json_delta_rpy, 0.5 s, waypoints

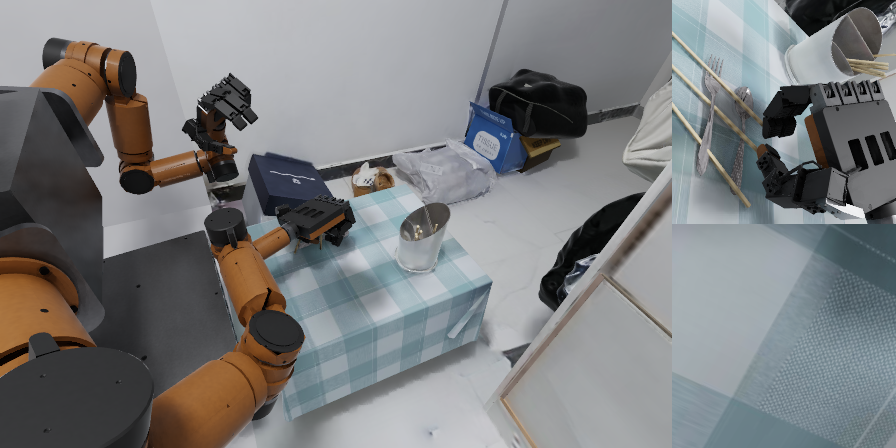R 502 -4 33, 13 -7 -99, -96 24 -14, 25, tips -95 -80 143, -88 -103 145, -63 -119 143, -37 -90 43, -19 -109 35. L 340 167 305, 29 -82 -50, 59 -26 77, 84, tips -95 67 155, -127 154 153, -103 174 151, -37 90 43, -19 109 35. Camera 223 -673 794, 30 65 -70, 91 -42 0

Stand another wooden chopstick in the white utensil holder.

{"right": {"position": {"x": -1.5, "y": -1.1, "z": -22.9}, "rotation": {"roll": -0.2, "pitch": 0.3, "yaw": -0.5}, "grip": 0.16, "thumb": {"thumb_x": -0.3, "thumb_y": -0.2, "thumb_z": -0.2}, "index": {"index_x": -0.5, "index_y": -0.7, "index_z": 0.2}, "middle": {"middle_x": -0.2, "middle_y": -0.3, "middle_z": 0.1}, "ring": {"ring_x": -0.1, "ring_y": -0.1, "ring_z": -0.3}, "little": {"little_x": -0.2, "little_y": -0.4, "little_z": 0.0}}, "left": {"position": {"x": -0.1, "y": -0.1, "z": 0.0}, "rotation": {"roll": 0.0, "pitch": -0.1, "yaw": 0.0}, "thumb": {"thumb_x": 0.8, "thumb_y": 0.8, "thumb_z": -0.7}, "index": {"index_x": -0.3, "index_y": 0.3, "index_z": -0.1}, "middle": {"middle_x": -0.6, "middle_y": 0.7, "middle_z": -0.2}, "ring": {"ring_x": 0.0, "ring_y": 0.0, "ring_z": 0.1}, "little": {"little_x": 0.0, "little_y": 0.0, "little_z": 0.1}}}
